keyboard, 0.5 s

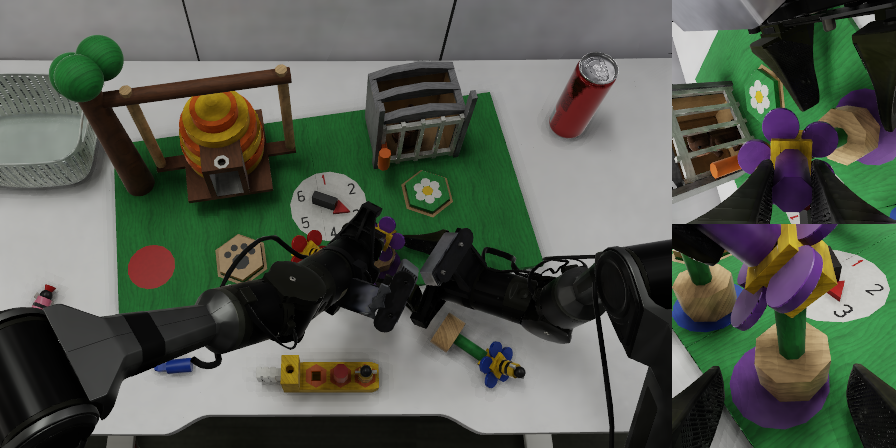R 84 848 324, -79 43 43, 49 1 87, 66. L 46 771 319, 41 70 58, -34 71 -62, 17. Camera 889, 0 91 41, 100 0 0

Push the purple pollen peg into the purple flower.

R> a19 f10 w10 L> r1 x17
